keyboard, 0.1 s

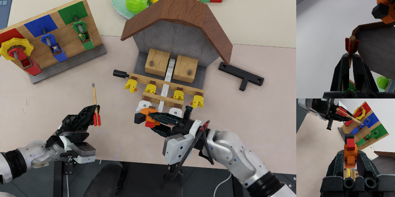R 9 615 101, -88 28 38, 12 -65 75, 18. L -119 616 127, 66 -57 49, 59 80 13, 6. Camera 820, 0 97 24, 100 0 0

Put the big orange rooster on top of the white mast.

R> d5 f10 s7 i3 x18 L> a10 w5 k3 q2 l2 x6
